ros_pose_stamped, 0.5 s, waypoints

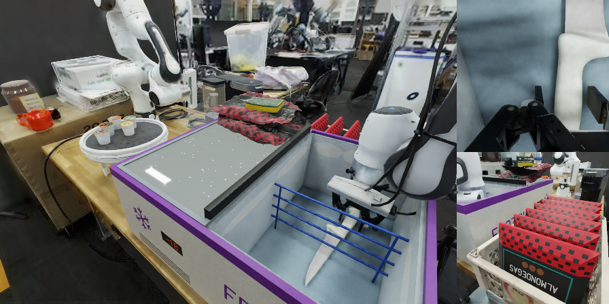R 394 69 46, 0 0 -100, 100 7 0, 51. Camera 258 629 553, 68 -53 -50, -62 -78 -1
pose: {position: {x: 0.3938, y: 0.0692, z: 0.0455}, orientation: {x: -0.682, y: -0.731, z: 0.001, w: 0.002}}
gripper: {position: 0.0512}

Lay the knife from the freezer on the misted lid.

pose: {position: {x: 0.3993, y: 0.0686, z: 0.0371}, orientation: {x: -0.683, y: -0.731, z: 0.001, w: 0.001}}
gripper: {position: 0.0111}
